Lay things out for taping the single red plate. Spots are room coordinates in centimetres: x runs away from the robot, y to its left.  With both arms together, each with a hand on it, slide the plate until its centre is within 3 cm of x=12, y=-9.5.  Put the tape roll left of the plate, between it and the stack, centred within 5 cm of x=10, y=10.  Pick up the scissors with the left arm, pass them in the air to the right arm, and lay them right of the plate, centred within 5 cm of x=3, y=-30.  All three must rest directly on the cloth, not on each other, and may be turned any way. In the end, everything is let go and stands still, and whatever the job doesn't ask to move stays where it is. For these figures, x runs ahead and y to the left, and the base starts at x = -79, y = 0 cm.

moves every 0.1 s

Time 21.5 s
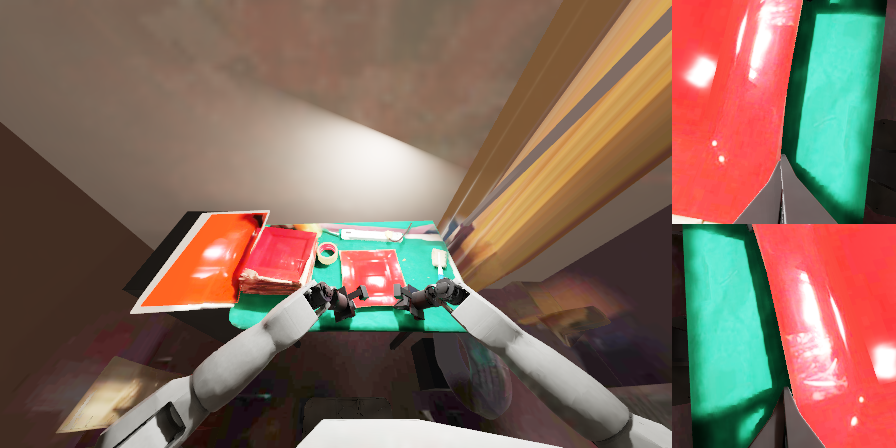C546 R553685315443581509519503598000e636630216 L516685314556582510520498402000e408639233 E500547

R504500520 L499500520
R503500513 L499500513
R503500509 L498500508
R502499501 L498498501
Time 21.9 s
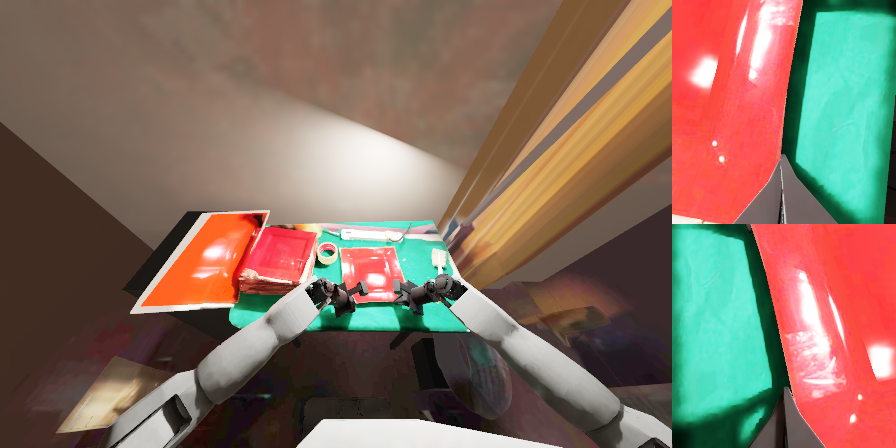C546 R554685318443582509519502598000e635630218 L516685317556582510520498402000e409639235 E500547

R502497496 L498496497
R503485493 L497485493e498501492
R502473490 L499473489e496499494
R502471492 L500471489
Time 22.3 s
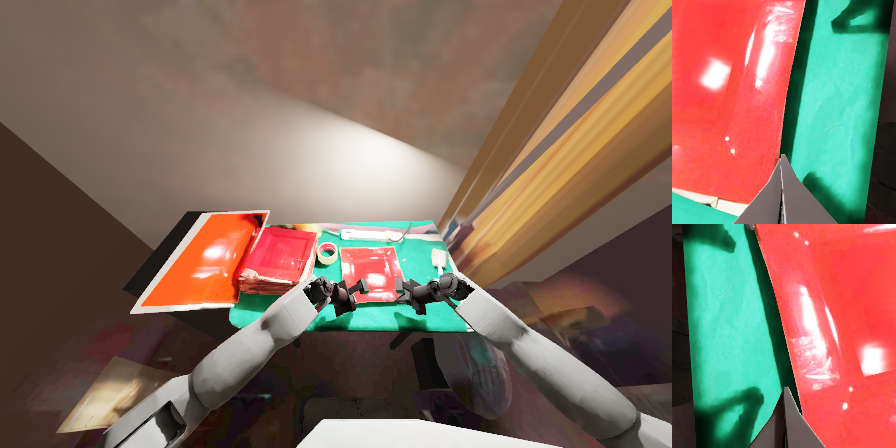C546 R554677317443581512520500598000e637628216 L516678316555582513522501402000e409639233 E500547

R502473493 L499474491
R501486496 L499485496
R501496497 L499494499
R501502499
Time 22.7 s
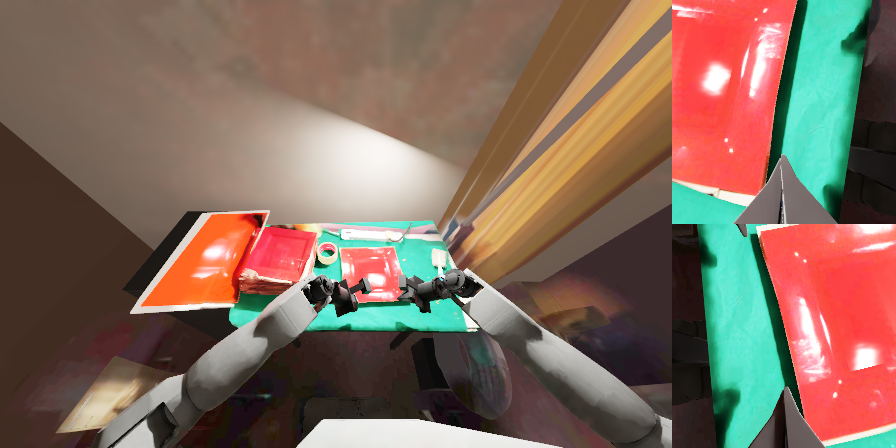C546 R554671316443581513520499598000e639626216 L517672314556582513521501402000e407638234 E500547

R501502499 L498501499
R501502499 L498501499
R501502499
R501502499
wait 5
R489498509 L485500497500500499514
R477495517 L471501495500499498507
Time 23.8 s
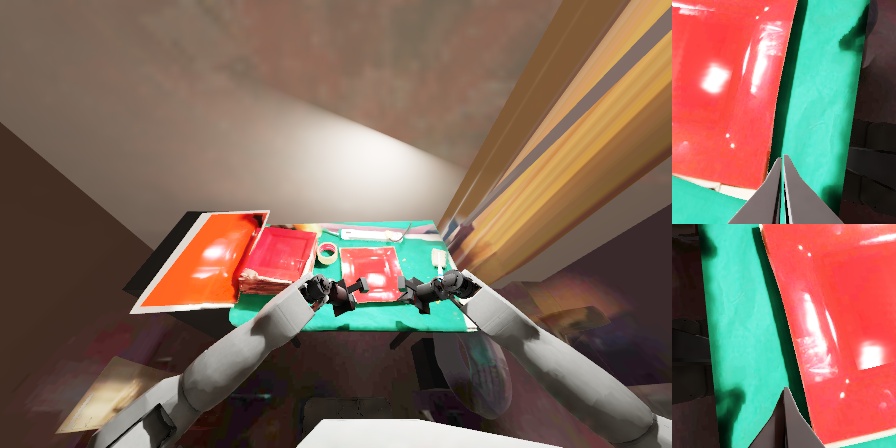C546 R553673316444582510520501598000e638627218 L513672315557581513521500402005e405637232 E500547

R469491525501500500514 L460504493500498499508
R467485529502500501505 L461506488500499499500
R469487528 L464504488500499499500
R481492519 L478504491
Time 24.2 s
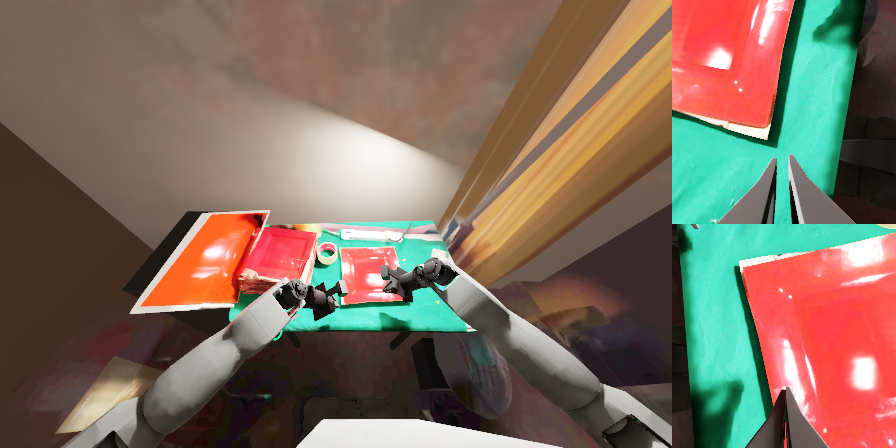C546 R541670325444582511520500598000e630632228 L498673312558580514524500403009e394632223 E500547

R480493518501501500508 L477503493501499499506
R475496519500501500508 L472500493501499497506
R470496523500501500506 L464503490
R477491518 L474507491
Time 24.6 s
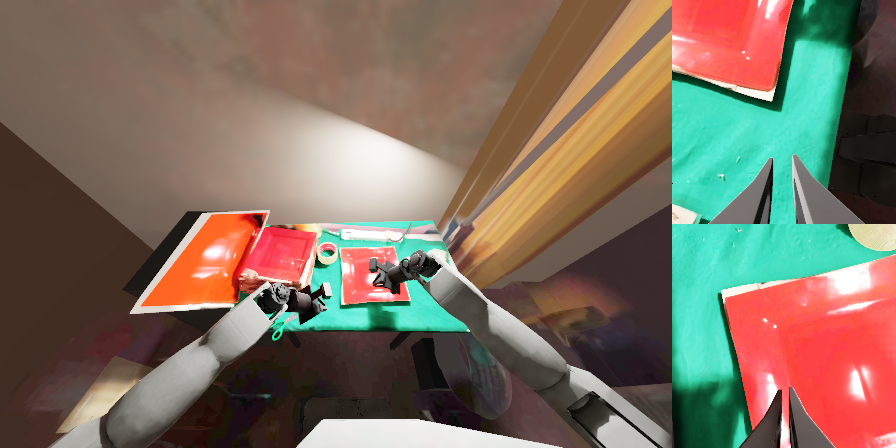C546 R532670331445582511521501598005e623635236 L487673310560579515525500403015e387626217 E500547

R478492518502500500509 L477505492500499499507
R476497521501501499509 L473501493501499497507
R471499524500501499506 L464504490501499498500
R475493517 L474506491
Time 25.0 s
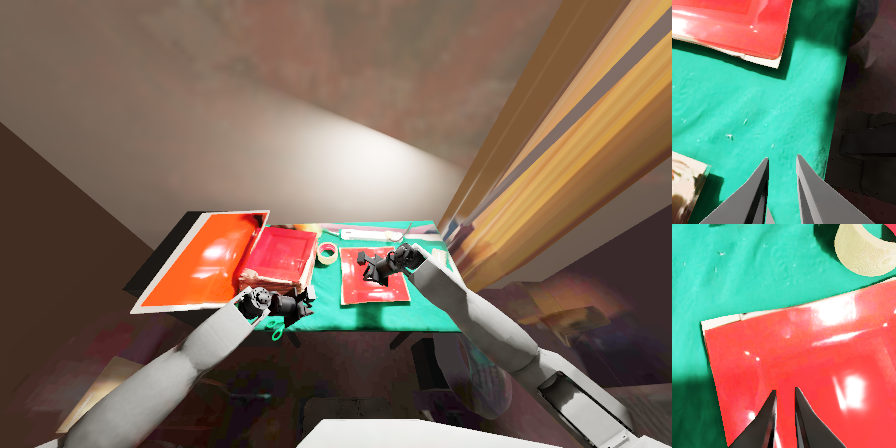C546 R523670338446583511522501597014e615637244 L476673308562577517526501404021e381620210 E500547

R477493518501501500511e475506516 L476505491500499500507
R476497521501502499510e470506518 L473502492500499498507
R470499524500502499506 L464504490500498498500
R475496514 L475505492
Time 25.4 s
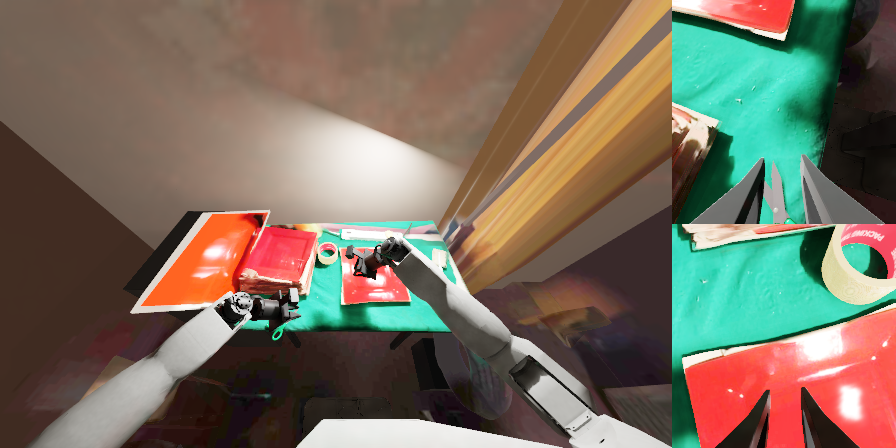C546 R514670344448584512524501597023e605639251 L464673307563575519528501404027e375613205 E500547

R477492518501500500511 L476506491499499500506
R477495522501501499511 L473503491500500498506
R472498526501502498506e465501520 L464504490500499498500
R475495516e471503512 L474507492e492486488
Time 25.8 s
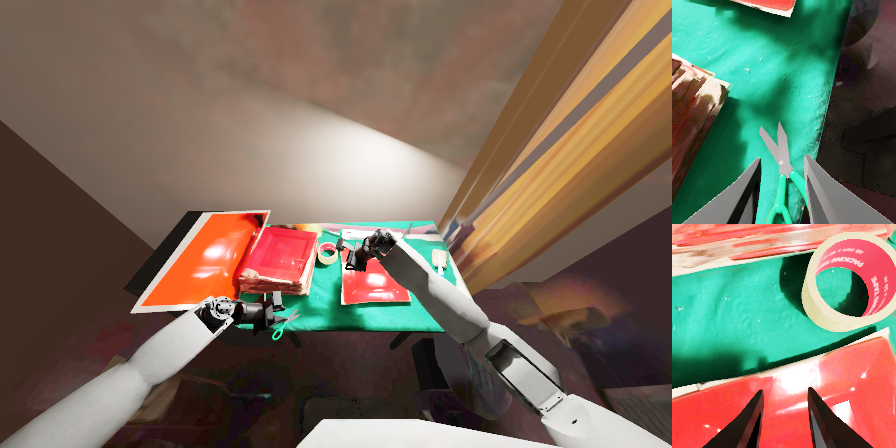C546 R507670353450586514526499597033e596638258 L453673305564574521530501405033e370605200 E500547

R472494513500500501511 L477507490499499500507e494488487
R475497516500501500511 L476504491500499498507
R478500519500502499506 L473504490
R478495517 L476507490499499500500
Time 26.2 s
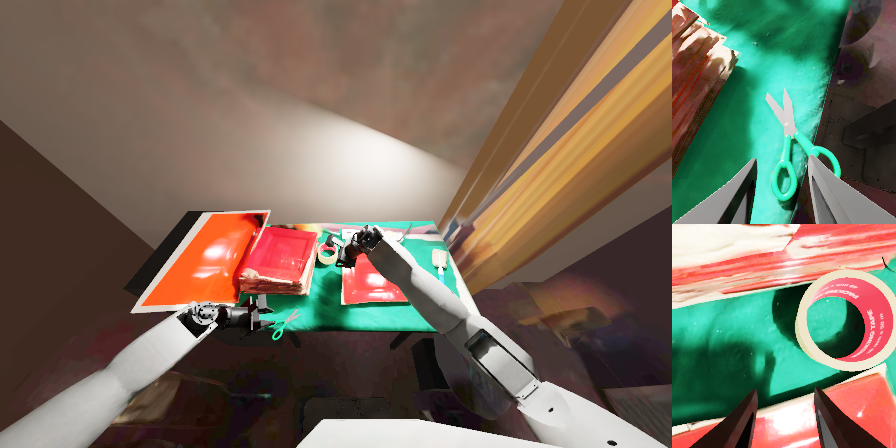C546 R499671357451586513527501596043e587638262 L443674303565573522531501405039e367600196 E500547

R484494510 L487504493
R489496509501500500507e480501503 L491503494
R490498509501500499507e480502502 L491502495500500499500
R488500507 L490501496
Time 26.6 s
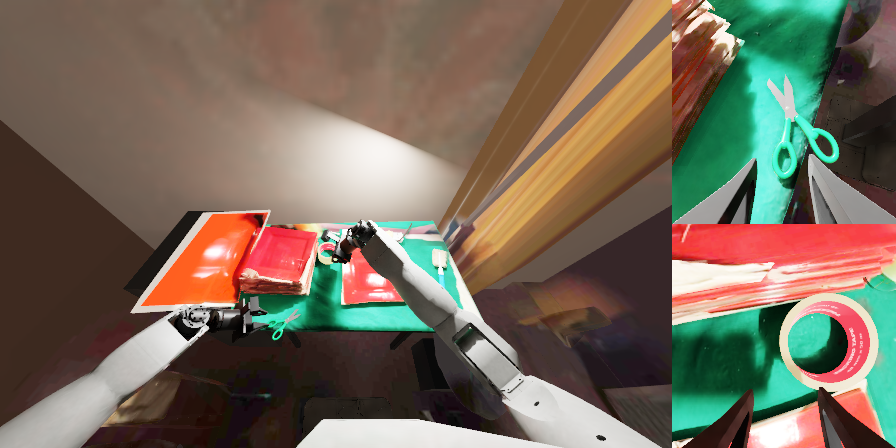C546 R495669362452587515528500596049e581638265 L439674302566572523532501405039e366597194 E500547

R487499503 L490503496
R490497505 L493502496
R493497507 L493502497500500499500
R492496507500501500500e484501501 L493501497
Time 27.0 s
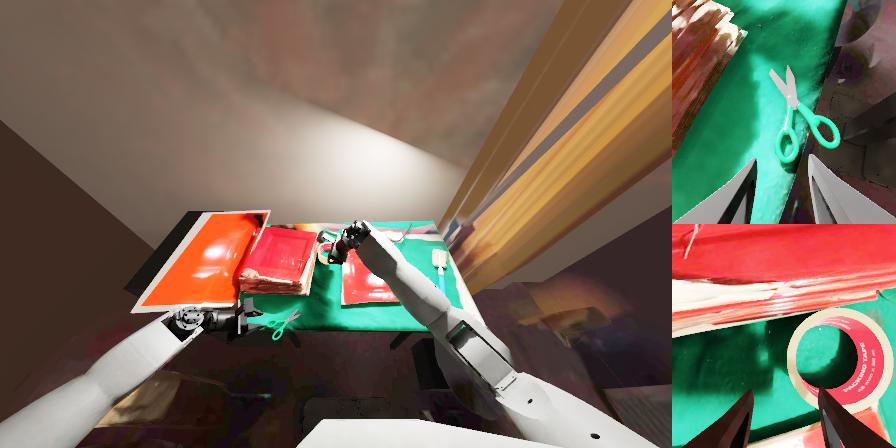C546 R492671362452587513528500596049e577638266 L435674301566571523532501405039e365595194 E500547

R492496506e482502500 L493502497
R491496503 L496502497
R494499499 L499501498
R498500499
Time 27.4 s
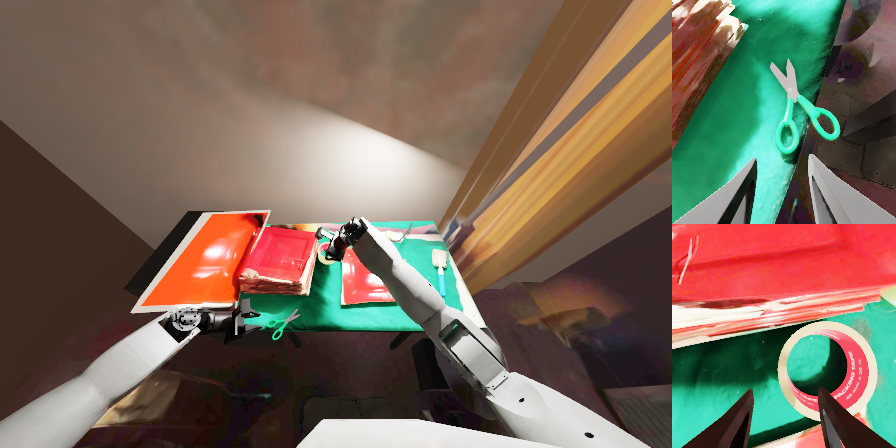C546 R490669364452587514529500596049e573638266 L434675300566572523532500405039e365594193 E500547

hold
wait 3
R496507501
R492515502501499500500
R489522502
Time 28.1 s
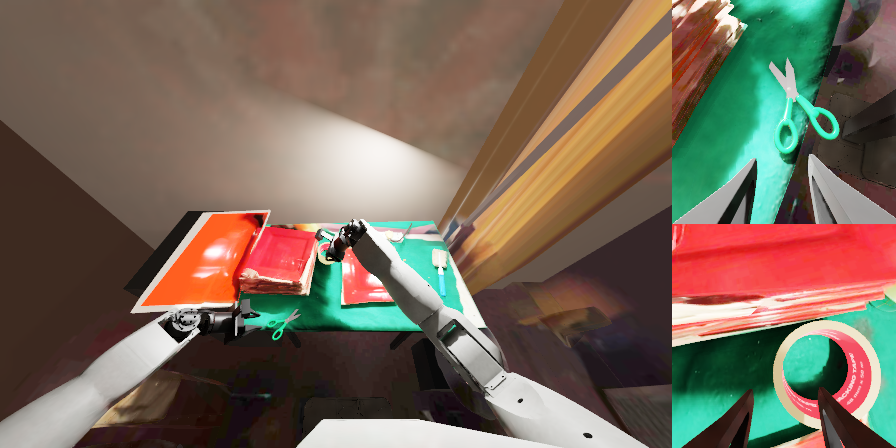C546 R489672365452587515528500596049e571638266 L434675300566572523532500405039e365594193 E500547

R484523501
R485520501e477503495
R488516501e478503495
R491509499500500501460
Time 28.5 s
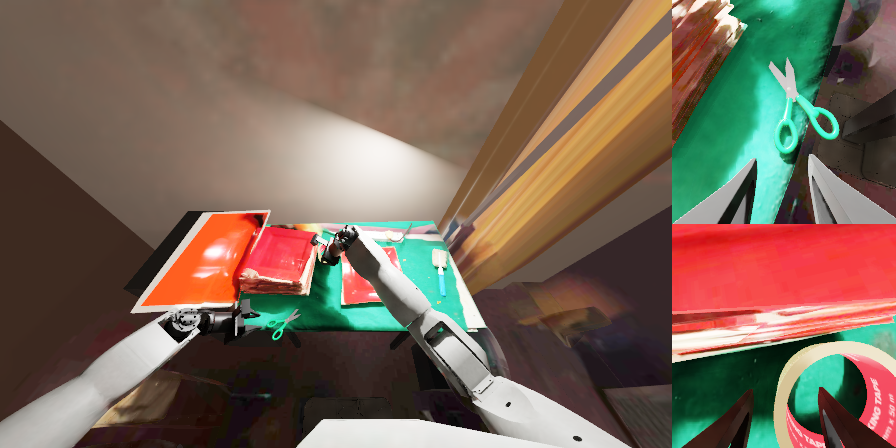C546 R484680365452587514527499596042e565639264 L434675300566572523532500405039e365594193 E500547

R495503499500500500460
R499500501500500500466
R500499502500500500486
R500500501500500500487
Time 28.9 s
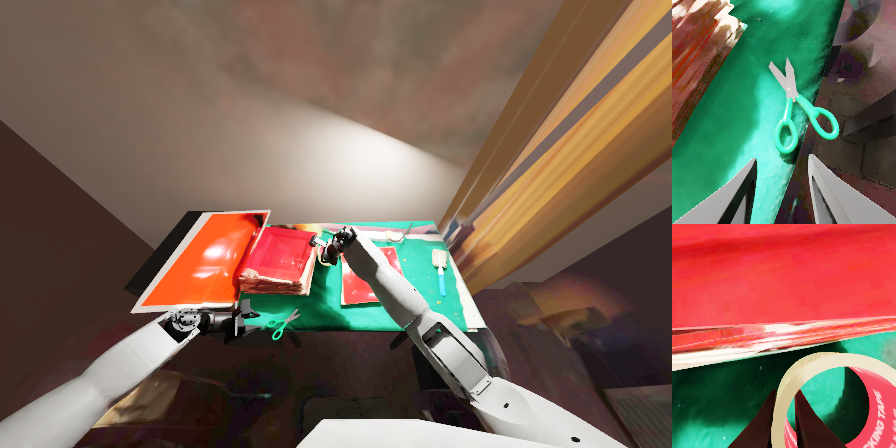C546 R483681365452586514527500596014e564640264 L434675300566572523532500405039e365594193 E500547

R501501501500500500487
hold
R504491501
R507482500
R510476501
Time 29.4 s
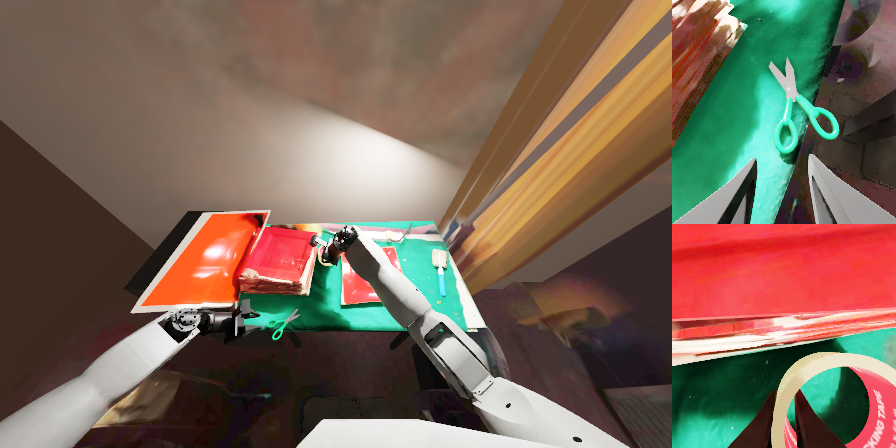C546 R484678363451587512526501596014e565639264 L434675300566572523532500405039e365594193 E500547

R511473505
R507482505e502499501
R503491504e497501499
R499497501
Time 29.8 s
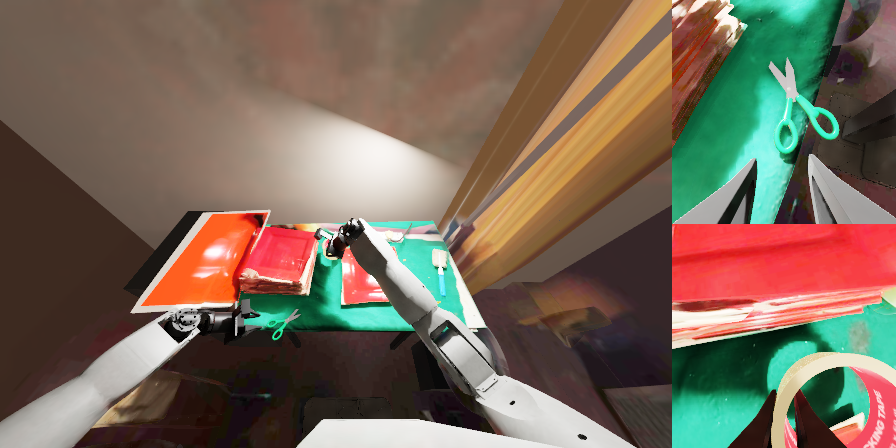C546 R489672366453587514528499596014e567639265 L434675300566572523532500405039e365594193 E500547

R496498498
R496498498
R498497500
R498497501
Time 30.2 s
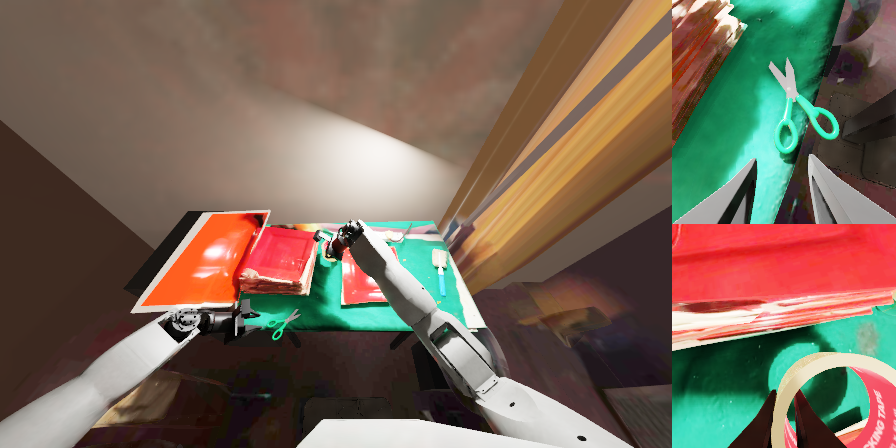C546 R488673365452587514527500596014e567639265 L434675300566572523532500405039e365594193 E500547

R498498501
R498498501
hold
hold
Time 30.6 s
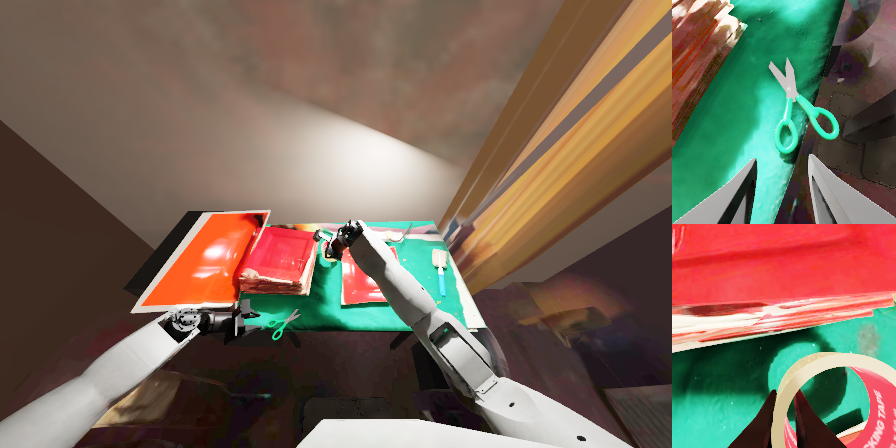C546 R488673365452587514527500596014e567639264 L434675300566572523532500405039e365594193 E500547

hold
hold
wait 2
R499501485
R497501472
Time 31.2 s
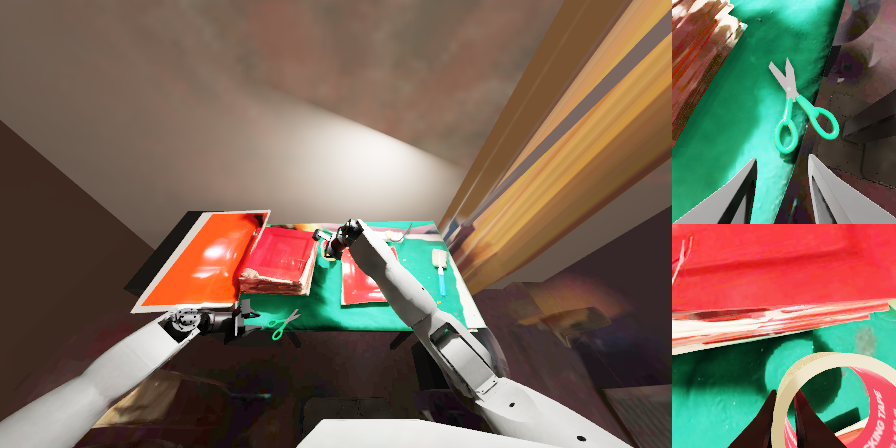C546 R487670363451586515527499596014e567640263 L434675300566572523532500405039e365594193 E500547

R496502462
R497509458499501499490e500518464
R500508461e497518463
R496507461
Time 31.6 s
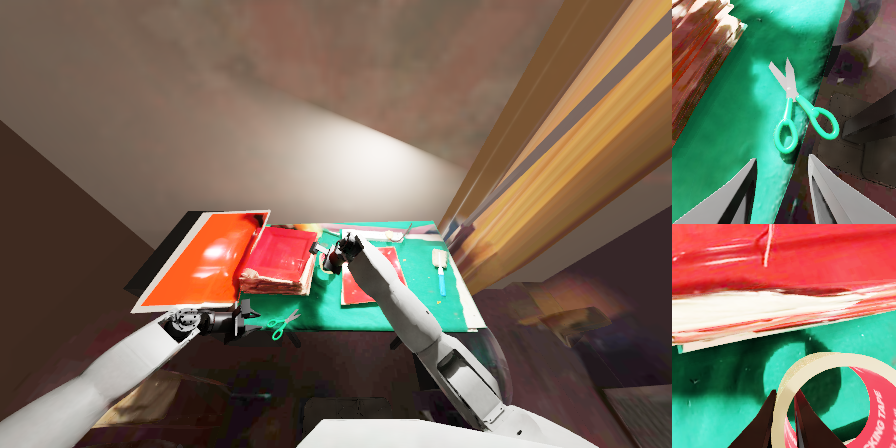C546 R486673348453587515528499596014e568646251 L434675300566572523532500405039e365594193 E500547

R493508460
R496506470
R500513483e486509473
R504520494e480507476
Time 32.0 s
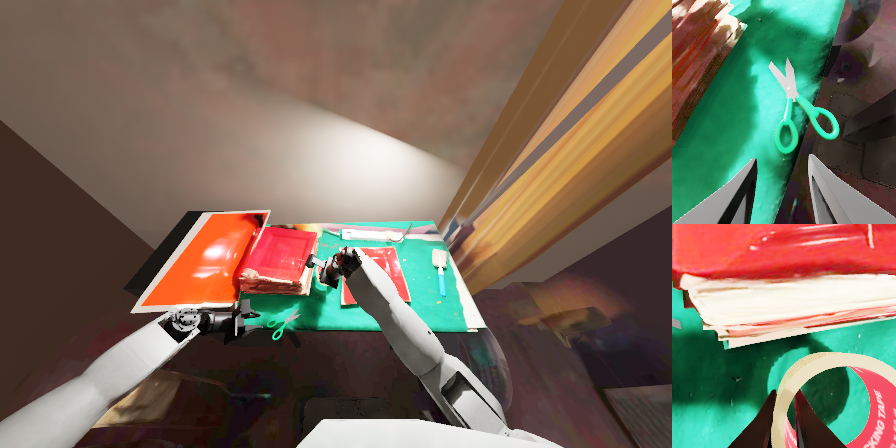C546 R485676339453587515528499596014e567650242 L434675300566572523532500405039e365594193 E500547

R500517498
R493517491
R497509496499500501521
R500503499500500500521e493501495
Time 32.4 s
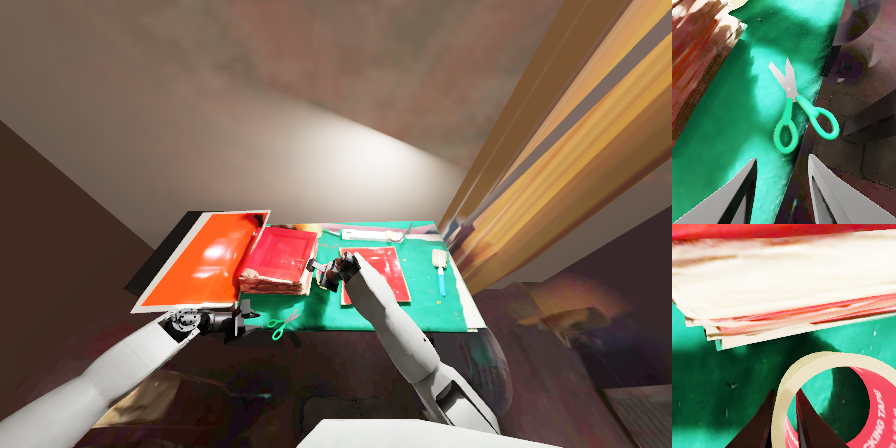C546 R483680337452587514528500596023e563651237 L434675300566572523532500405039e365594193 E500547

R501501500500500500518e494501497
R500502499
R500503498
R501503498
R500503498
R504495497
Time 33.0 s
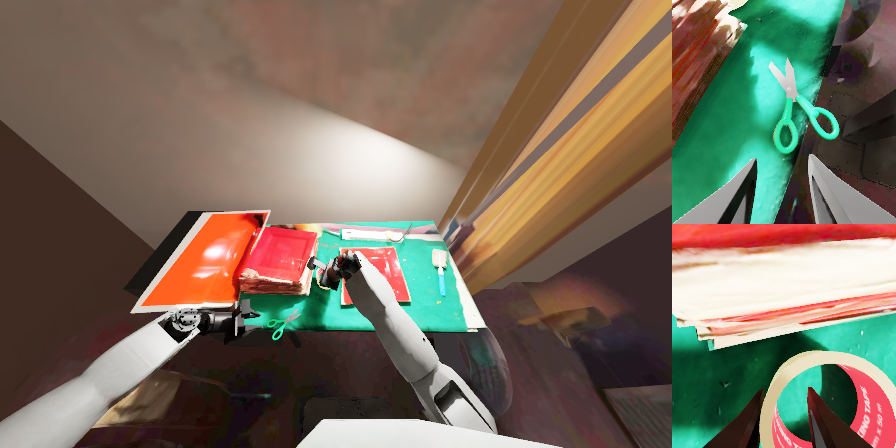C546 R484679339452586515529499596033e562651237 L434675300566572523532500405039e365594193 E500547

R507487496
R510477497
R514474498e501501498
R514476499e497501496
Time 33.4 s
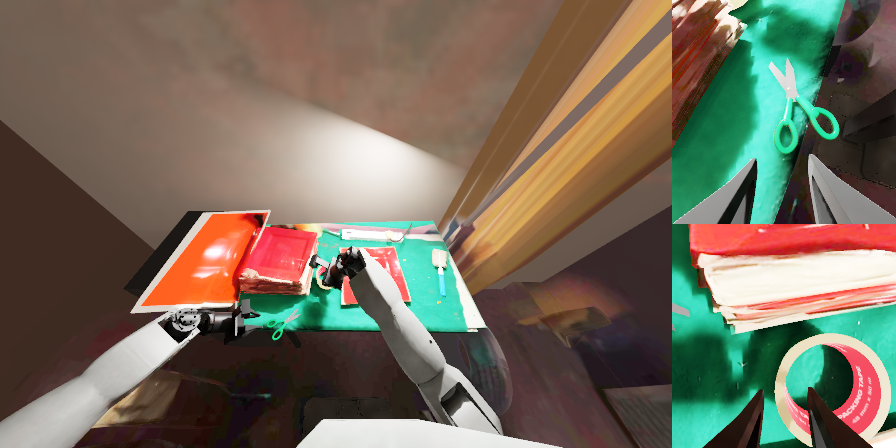C546 R488671337453587514528500596033e564651237 L434675300566572523532500405039e365594193 E500547

R508477499
R502488497
R501497498
R503502500
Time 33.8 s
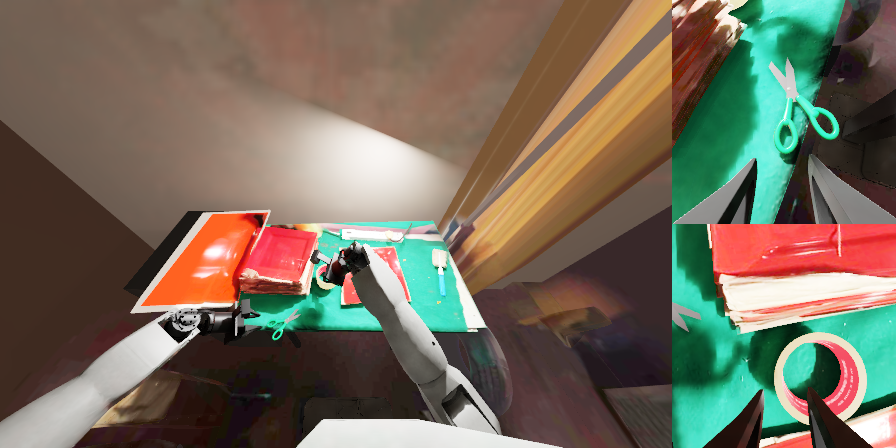C546 R488666336451586514528500596033e563651237 L434675300566572523532500405039e365594193 E500547

R502502500
R502502500
R502501500
R502501500
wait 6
L506505502
L513510504
L519514508500500499500
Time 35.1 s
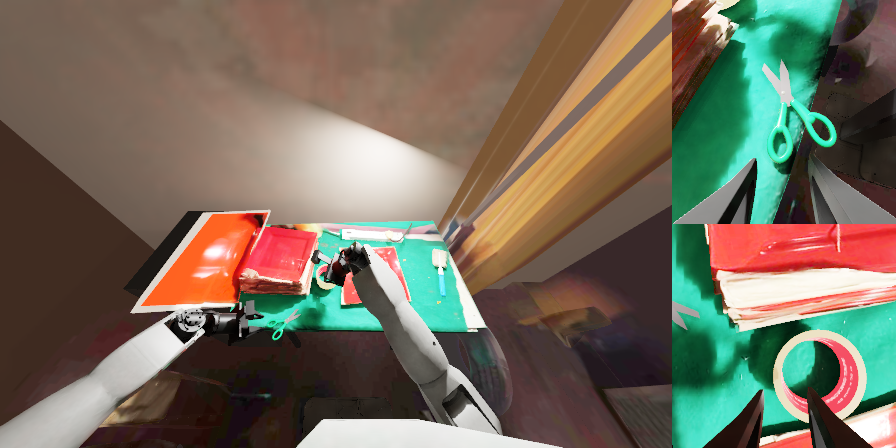C546 R489666336452586515528500596033e563651237 L437677300567571521531499405039e366597194 E500547

L520516511
L513516510
L507514508
L501513505
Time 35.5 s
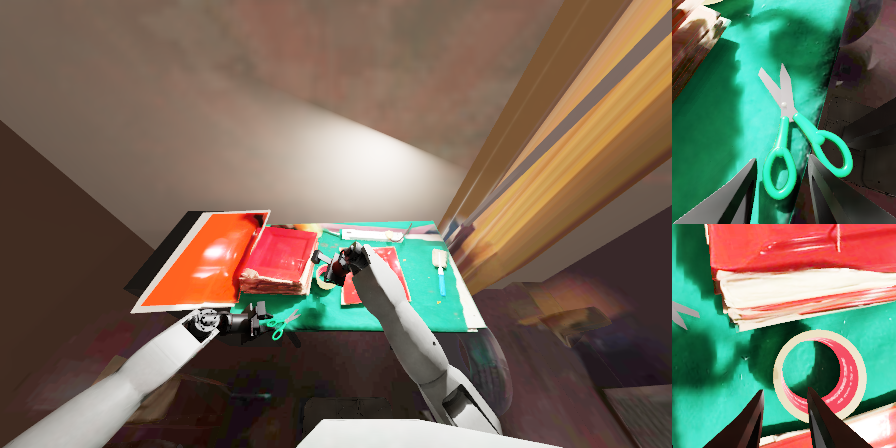C546 R489666336452586515528500596033e563651237 L442684302567571522532499405039e370605195 E500547

L499511504
L500505503501500500461
L501503501501500500461
L502503498500501500474
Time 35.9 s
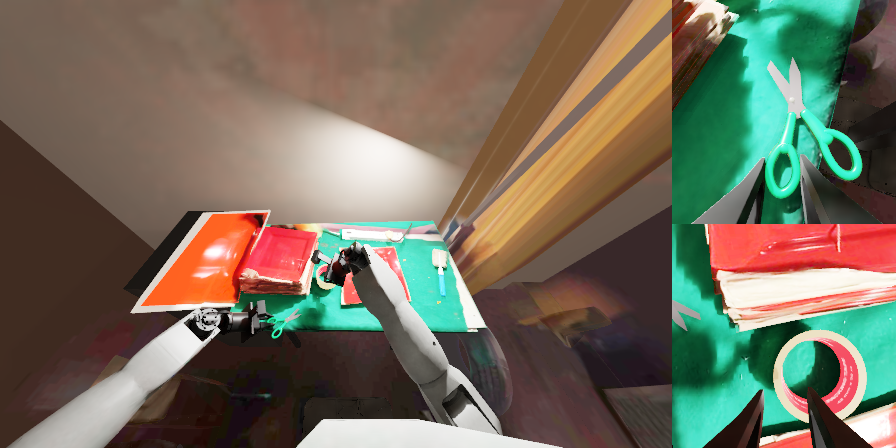C546 R489666336452586514528500596033e563651237 L441685304567570523532501405026e371606196 E500547

L501503498499500500475
L500503498499500500475
L500491498
L500480499
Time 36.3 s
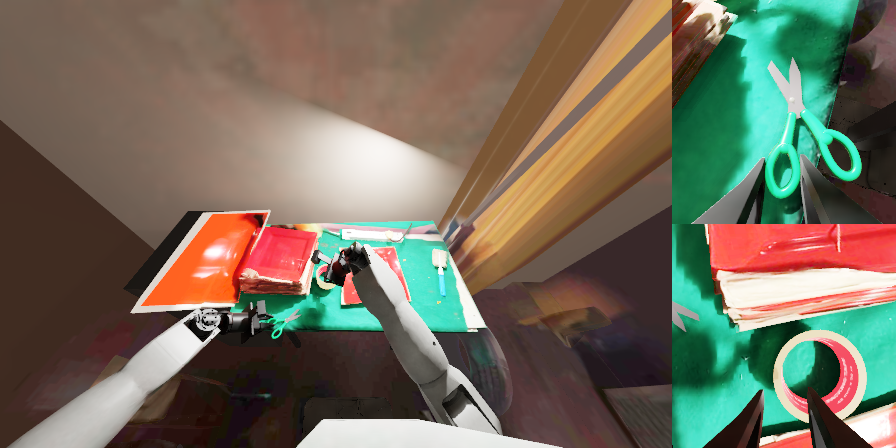C546 R489666336452586514528500596033e563651237 L442684303567571523532500405026e370605196 E500547

L501473498
L500471499
L500483498
L501496497
